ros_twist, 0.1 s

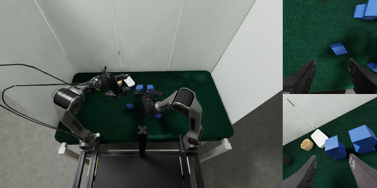R 324 -21 125, 88 23 -43, 0 -88 -48, 60. L 272 125 144, 10 -18 -98, 15 -97 19, 59. Camera -242 -12 941, 56 0 -83, 0 -100 0

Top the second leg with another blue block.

right_twist: {linear: {x: -0.072, y: -0.093, z: 0.044}, angular: {x: 0.67, y: 0.93, z: 0.08}}
right_gripper: {position: 0.060}
left_twist: {linear: {x: 0.029, y: -0.064, z: -0.080}, angular: {x: 0.05, y: 0.84, z: 0.92}}
left_gripper: {position: 0.060}
